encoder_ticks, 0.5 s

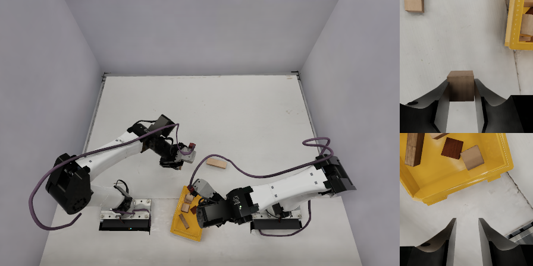R joints 102 75 52 -49 18 54, -37 -59 116, 23 33 -92, 78 -63 -3, 29. L joints -38 77 51 -46 35 63, 160 90 117, -17 -59 -79, -97 24 3, 30. Camera -164 -6 964, 48 1 -88, 0 -100 -1
3212,2907,2634,1487,2251,2666,29,1611,2928,2632,1522,2449,2767,30

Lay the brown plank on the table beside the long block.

3223,3136,2845,1495,2348,2793,29,1574,3142,2807,1602,2469,2740,17
